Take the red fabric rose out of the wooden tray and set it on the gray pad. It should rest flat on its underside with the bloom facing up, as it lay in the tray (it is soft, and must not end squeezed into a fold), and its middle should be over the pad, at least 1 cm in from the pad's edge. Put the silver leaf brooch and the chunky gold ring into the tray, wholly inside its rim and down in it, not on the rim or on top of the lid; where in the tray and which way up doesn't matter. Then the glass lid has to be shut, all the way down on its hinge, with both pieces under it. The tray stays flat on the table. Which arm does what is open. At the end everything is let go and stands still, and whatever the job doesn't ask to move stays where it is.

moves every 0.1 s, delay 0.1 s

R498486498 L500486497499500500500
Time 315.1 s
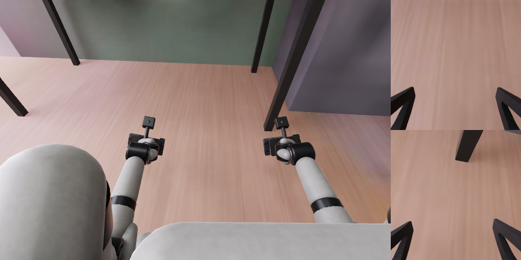C546 R584655383511567574598482502089e575602265 L449655383490566574598520496089e456602266

R496470497499500501500 L499473494497500499500
R494453494 L499457491497500499500
R494447491499499501500 L498449489496501499500
R494442491499499501500 L498445488496501499495
R495446490 L498447488495500499495
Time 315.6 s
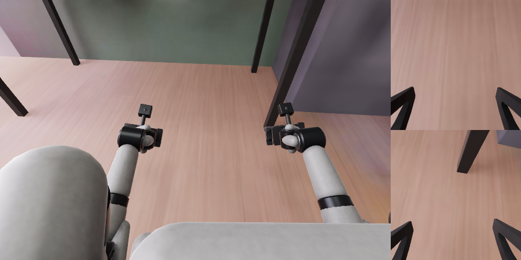C546 R581635380509567574599484503089e577602263 L450637379491570571598518494088e453601264

R493444491498499501500 L499445489496500499495
R493441492498499501500 L499441491497501499500
R494437494500500501500 L499442490497501499500
R492438494500500502500 L499443489496501499500
R491440493 L499443490498503498495
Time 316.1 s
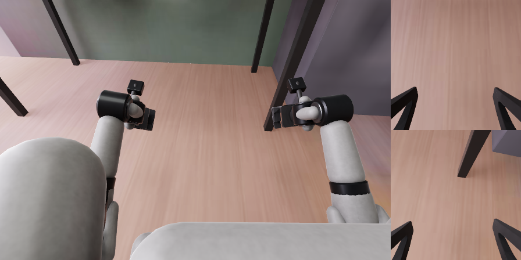C546 R577608374507571570599486504089e579599268 L450611372494576565599514492083e447596269

R494461497 L494461493497500501495
R496460496499499500500 L491462494499501502500
R499471496 L499476494498501500500
R501483499 L499484495496498501500
R500469497499500500500 L497473493498501500500
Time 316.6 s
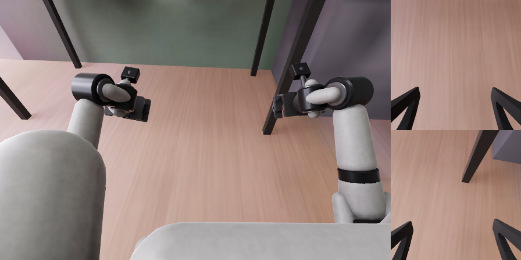C546 R573597374504570571599489505089e579595273 L448600372496577564599514490078e439590273

R498474496 L501476493497501499500
R497483498 L498483496496497501500
R496467497 L498470494499500500500
R496473496e492472497 L502476493497501499500
R498482498 L498482495496498501500
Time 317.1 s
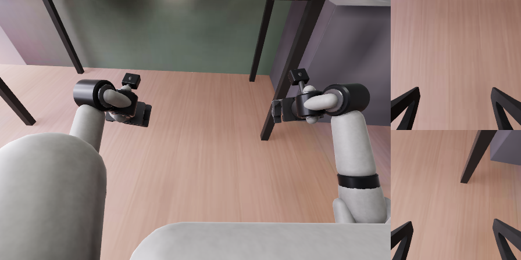C546 R573597375504571570599489505089e581593274 L449601371498579561599512489078e440588273

R495469496499499501500 L497471494498501500495
R494473496 L501474494498501499495
R496481499 L497482496496497501500
R495467497500500501500 L499472494498501499500
R495474495e491472497 L501476493497501499500
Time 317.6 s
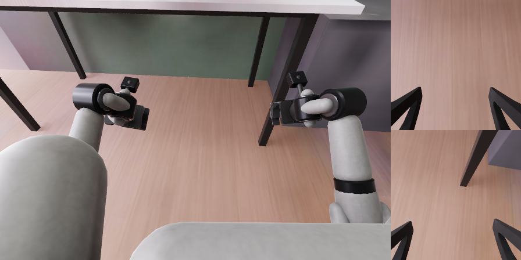C546 R576607368504571570599490505089e583602266 L453611364498580559599511489073e444596267

R497482498 L497482495496498502500
R495469496499499501500 L498471494498501500500
R495474496 L501476493497501499500
R497481499 L497483496497497502500
R496467498 L498471494499500500500
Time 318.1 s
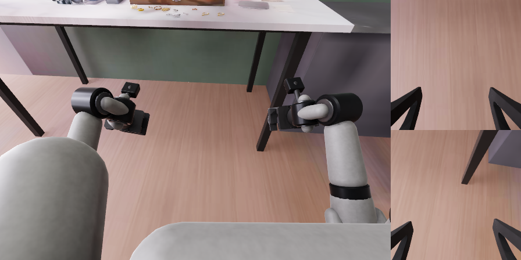C546 R570609367503572569599491505089e576603265 L448614363498582557599511488073e438595266

R496474496e492471497 L503476492497501498500
R498483498e493473492 L497482496496498501500
R494469496499499502500 L498471494498501500500
R494473496 L502473493496499500500
R493456496 L496461493500502500500
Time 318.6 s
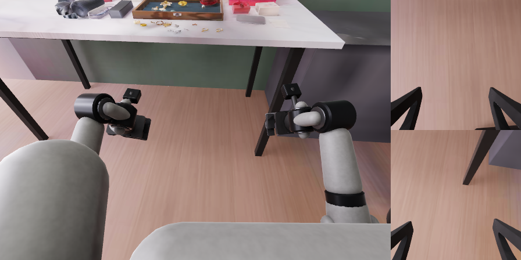C546 R566610368501574568600492506089e571601265 L446614363500584554599508487073e435593267

R495466498 L498471494498501499500
R498480499 L498481495495497502500
R497468497499500501500 L497471494498501500494
R498474495 L502475493497501499494
R498482499 L497481496495496502500
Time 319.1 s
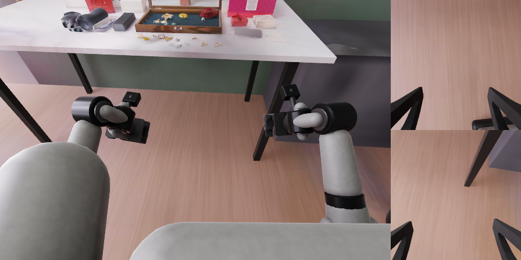C546 R567610367500574567600494507089e574602265 L449616361502585552599506485069e438593266

R496467498 L498470494498500500500
R496474495 L502474493497501499500
R498482498 L498481496496497502500
R496469497499499500500 L498471494498500500500
R498475495 L501475493497501499500
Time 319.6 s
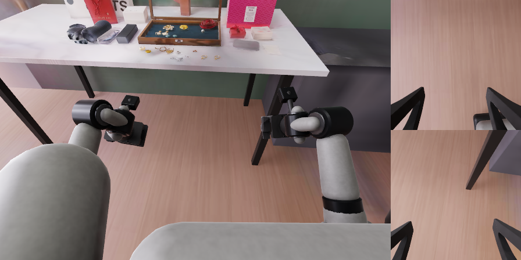C546 R566613363498574568600495508089e575604260 L450620356501586550599506487067e439594261

R499482498e495471492 L497481496496497502500
R496467497500500501500e491470498 L498471494498501500500
R495472496 L502474493497501499500
R496480499 L497481496496497502500
R495468497500499501500 L499470494498500499495
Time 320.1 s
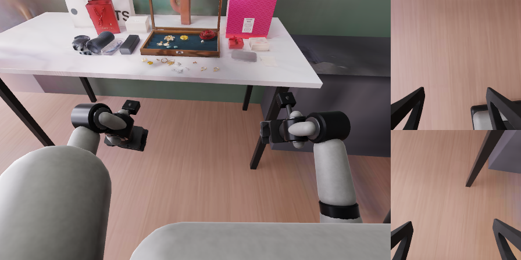C546 R564617361499574567600496507089e570606258 L447624355502588548599506485067e435595260

R495474495 L502475492497501499495
R497482498 L497482496496498502500
R495469497 L499471494498501500500
R496474495 L501473494498500499500
R497481498 L497480497497498502500
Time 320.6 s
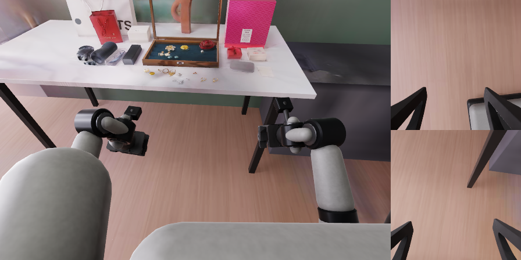C546 R566619361497575566600497508089e574606257 L452626353504589544599503485063e440595260

R495468497499499501500 L498471494498500499500
R496474495 L501473493496499500500
R495458495 L495461493499502500500
R496467497 L501471494498501499500
R496480499 L498481496496497502500
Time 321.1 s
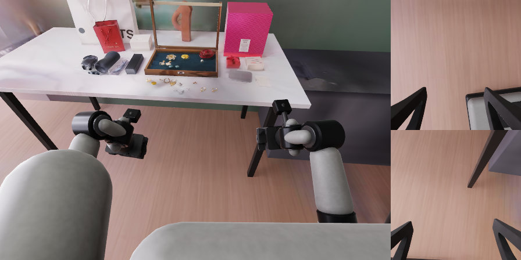C546 R564620357497575566600498507089e571607253 L451628350506590542598502483063e437595258

R495470496499499501500 L499471493498501500500
R495475495 L502475492497501499500
R498481499 L497481496496497503500
R495469497499499501500e493469499 L498470495498500499500
R496474495e493469496 L502473494497501498500
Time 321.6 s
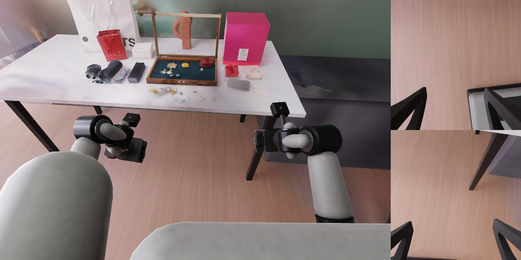C546 R560624357495576565600499508089e568608253 L448633348505592539599501484063e435597257

R496480499 L496481497496498503500
R496478499 L499471494498501500493
R497483497 L502471494496499500493
R496472497 L495461493499502500500
R498478498 L499472493498501499500
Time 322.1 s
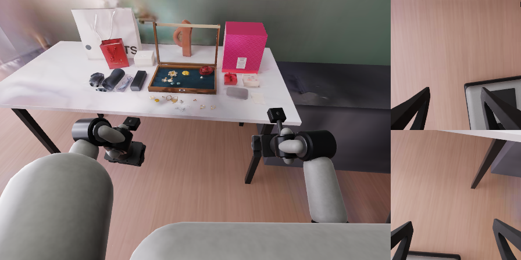C546 R559627355494576564600501508089e567609250 L449634346507593537598499482056e435596256

R499487499 L498481496496497503500
R501493501 L500487497495497503500
R500497499 L504486494495498500500
R501495499 L499483496497498500500
R500494500 L499486497
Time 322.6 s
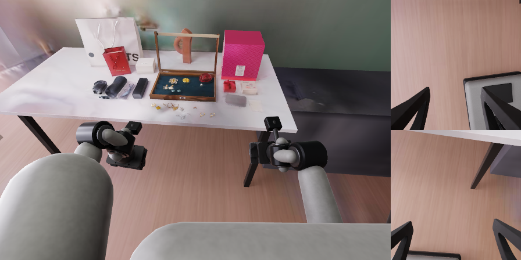C546 R558630357494576564600500509089e568604249 L449632345505594534599500485056e436591256

R499497501 L500489496
R499503501 L500491496
R500505499 L500491496
R501503499 L499492497498500500500
R500503499 L500494497
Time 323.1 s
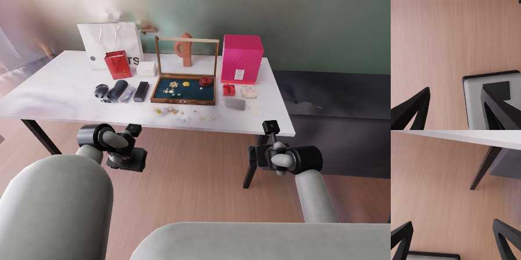C546 R558642356494576565600500509089e567611246 L448641344505594532599500485056e436599255

Re496498499 L500496498
Re496501500
hold
hold
hold
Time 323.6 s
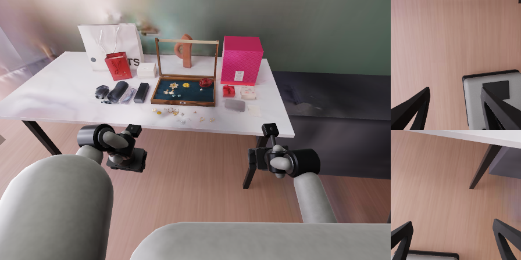C546 R559638353494576564600499510089e568605243 L449636340505595532599500486056e438593252

hold
hold
hold
hold
hold
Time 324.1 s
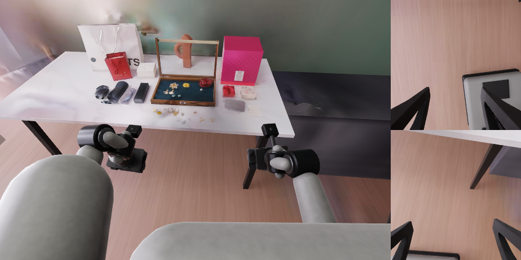C546 R559639353494576564600500510089e568606243 L449637340505595532599500486056e438593252

B505502500
B509504499
B514506499
B517507499
R500498500 B518508499
B518508499
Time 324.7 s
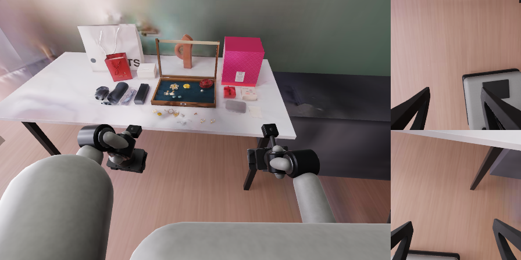C546 R559641356494576564599500510089e569608246 L449639342505595532599500487056e439596254

R500498500 B518508499
B518507499
B518507499
B518507498
B518508498
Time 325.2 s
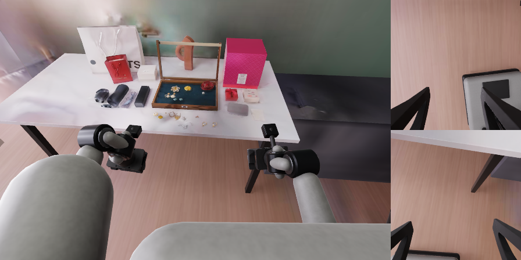C546 R555646354494576564600500509089e564613243 L445644341505595531599500485056e434600253

B518508499
B518508498
B518508498
B518508498
B518508499
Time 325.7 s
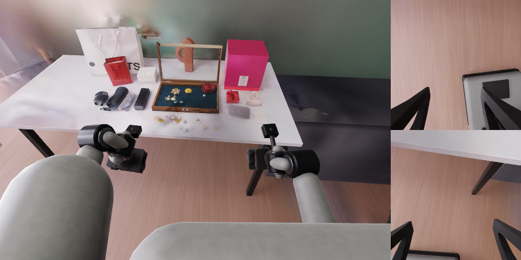C546 R559644357494576564600500510089e568611247 L449642344505595531599500486056e438599256

B518508499
B518508498
B518508498
B518508498
B518507498
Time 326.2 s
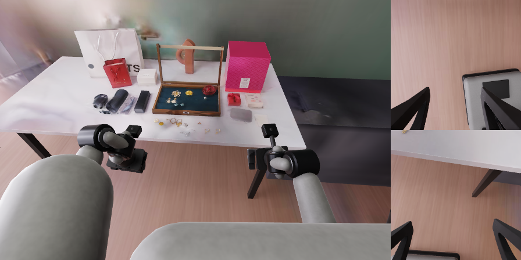C545 R561642360493576564599500512089e573609250 L452640345504595532599500488056e442596257

B518507499
B518507499
B518508499
B518508498
B518508498
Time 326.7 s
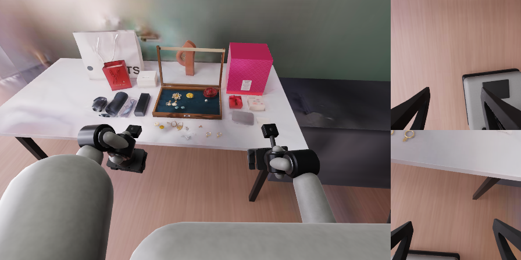C546 R560646355493576564599500511089e571613245 L451644341505595532599500487056e440601253

B518508498
B517508499
B517508499
B517508498
B518508498
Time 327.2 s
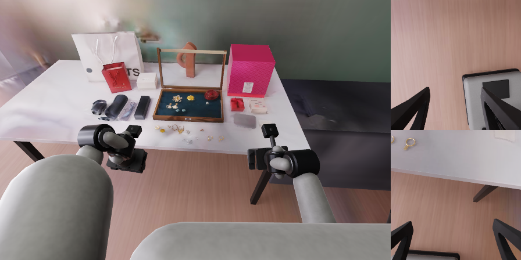C546 R562642350496576564600500507089e568608240 L452640340506595531599500483056e438596253

B518508498
B518508498
B518508499
B518507499
B518507499
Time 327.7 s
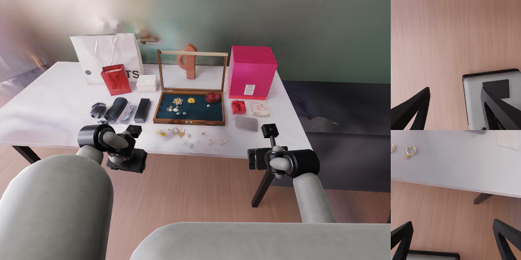C545 R559641363494576564599500510089e569608253 L449639350505595531599500486056e438596262

B518507498
B518508498
B518508498
B518508499
B518508499
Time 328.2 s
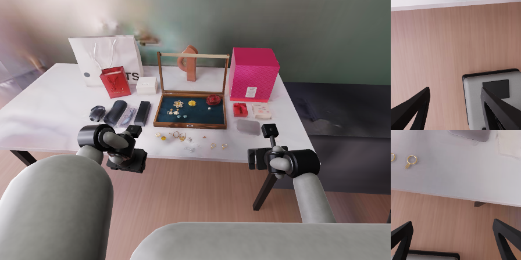C546 R560642352495576564600500509089e568609242 L450640340505595531599500485056e438596252

B518508498
B518508498
B518508498
B518508499
B518508499
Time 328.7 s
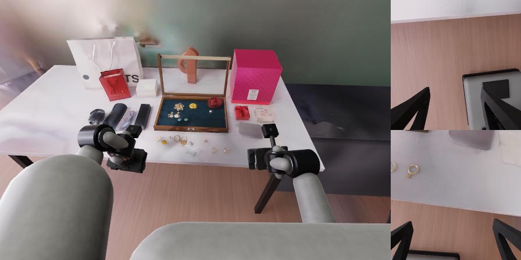C545 R559642356494576564600500509089e568608246 L450639343505595531599500486056e438596255

B518508498
B518508498
B518508498
B518507499
B518507499
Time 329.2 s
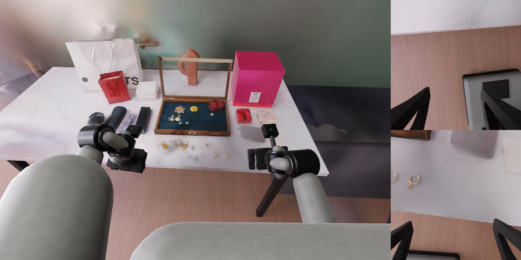C546 R560643357495576564600500509089e568610246 L450641345505595531599500485056e438598257

B518507498
B518508498
B518508498
B518508499
B518508499
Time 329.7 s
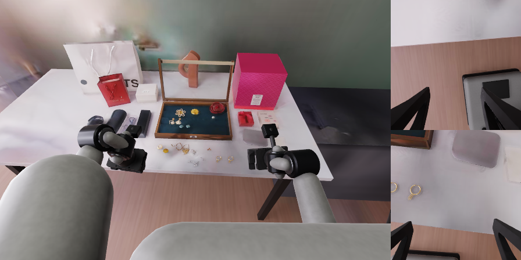C546 R559643357494576564600500510089e568609247 L449640344505595531599500486056e438597256

B518508498
B518508498
B518508498
B517508499
B517508499
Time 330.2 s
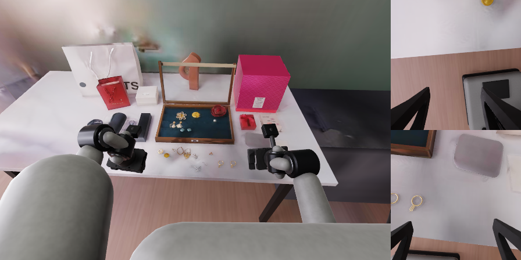C546 R558644357494576564600500510089e568611246 L449642344505595531599500486056e437599256

B517508498
B518508498
B518507498
B518507498
B518508499
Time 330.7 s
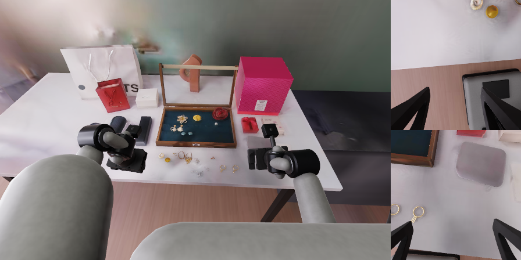C546 R556642362494576564600500510089e565608252 L446639349505595531599500486056e435596261

B518508499
B518508499
B518508498
B518508498
B518508498
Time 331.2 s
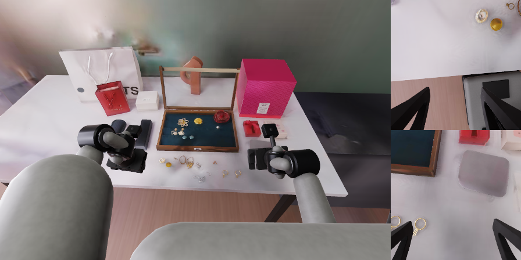C545 R559644358494576564600500510089e569611247 L450642344505595531599500486056e439598256

B518508498
B518508499
B518508499
B518508498
B518507498
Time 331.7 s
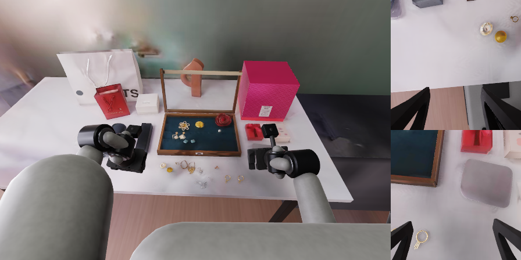C546 R559645356494576564600500510089e568612246 L449643343505595531599500486056e438599256

B518507499
B518507499
B518508498
B518508498
B518508498
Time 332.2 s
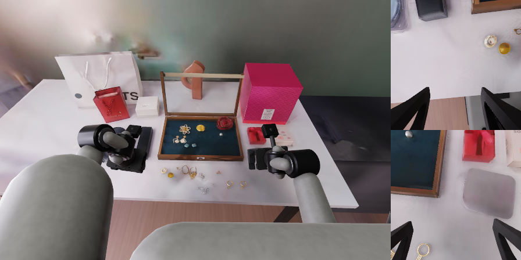C546 R556649354494576564600500509089e565615244 L447646342505595531599500485056e435603254

B518508498
B518508499
B518508499
B518508499
B517508498
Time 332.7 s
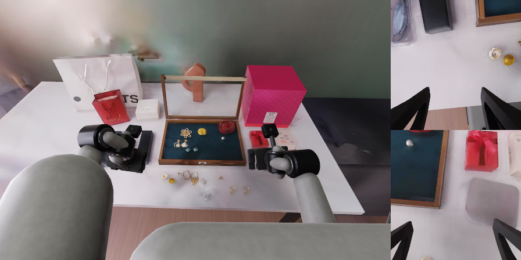C546 R559645358494576564599500510089e569611248 L450643344505595531599500486056e439599256

B517508498
B517508498
B518508499
B518508499
B518508498
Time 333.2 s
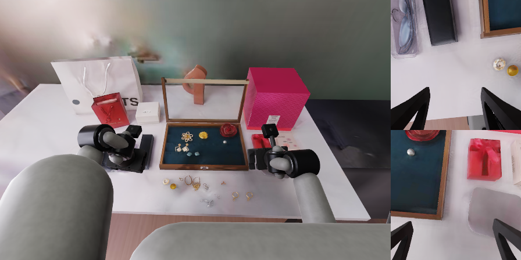C546 R556643356494576564599500510089e566610246 L447641342505595531599500486056e436598254

B518508498
B518507498
B518507499
B518507499
B518508498
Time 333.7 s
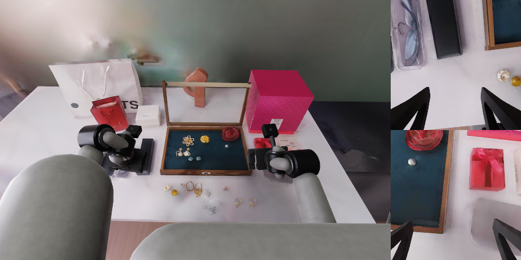C546 R558644357494576564600500510089e568611247 L449642344505595531599500486056e437598256

B518508498
B518508498
B518508499
B518508499
B513506499
